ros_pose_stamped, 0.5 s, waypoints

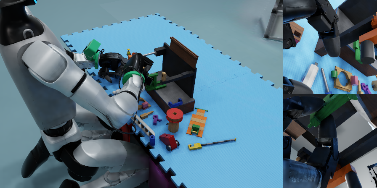R 350 -19 97, 88 -5 -48, 10 99 8, 11, tips 8 78 123, 5 97 116, -42 46 51. L 279 88 63, -23 -92 -32, -92 31 -25, 52, tips -8 -57 130, -9 -117 125, -46 -48 60. Camera -94 -681 655, 41 67 -62, 85 -53 0
right_pose: {position: {x: 0.3505, y: -0.0187, z: 0.0965}, orientation: {x: 0.064, y: 0.857, z: 0.006, w: 0.511}}
right_gripper: {position: 0.0106}
right_thumb: {thumb_x: 0.0078, thumb_y: 0.0779, thumb_z: 0.1228}
right_index: {index_x: 0.0047, index_y: 0.0975, index_z: 0.1164}
right_middle: {middle_x: -0.0422, middle_y: 0.0459, middle_z: 0.0509}
left_pose: {position: {x: 0.2788, y: 0.0877, z: 0.0635}, orientation: {x: 0.411, y: -0.699, z: 0.419, w: 0.408}}
left_gripper: {position: 0.0515}
left_thumb: {thumb_x: -0.0077, thumb_y: -0.0570, thumb_z: 0.1302}
left_index: {index_x: -0.0093, index_y: -0.1169, index_z: 0.1254}
left_middle: {middle_x: -0.0461, middle_y: -0.0478, middle_z: 0.0600}

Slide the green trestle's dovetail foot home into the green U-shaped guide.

right_pose: {position: {x: 0.3444, y: -0.0180, z: 0.0945}, orientation: {x: 0.059, y: 0.844, z: 0.007, w: 0.534}}
right_gripper: {position: 0.0000}
right_thumb: {thumb_x: 0.0079, thumb_y: 0.0780, thumb_z: 0.1227}
right_index: {index_x: 0.0046, index_y: 0.0977, index_z: 0.1165}
left_pose: {position: {x: 0.2788, y: 0.0875, z: 0.0635}, orientation: {x: 0.410, y: -0.700, z: 0.419, w: 0.408}}
left_gripper: {position: 0.0574}
left_thumb: {thumb_x: -0.0076, thumb_y: -0.0578, thumb_z: 0.1302}
left_index: {index_x: -0.0091, index_y: -0.1164, index_z: 0.1253}
